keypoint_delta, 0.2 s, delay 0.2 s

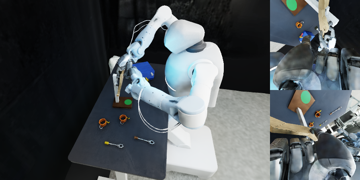R -94 715 944, -6 94 -34, 99 2 -12, 11, tips -49 -84 194, -46 -101 194, -27 -76 98, -7 -80 92, 11 -87 83. L -31 653 861, -49 61 62, -13 -76 64, 71, tips -58 57 200, -58 140 200, -22 76 100, -3 78 94, 16 85 83. Camera 973, 0 67 74, 100 0 0

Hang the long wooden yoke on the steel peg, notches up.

R492500500512501499489500502t500500500i500500500 L500500500500497503501503497t500500500i500500500
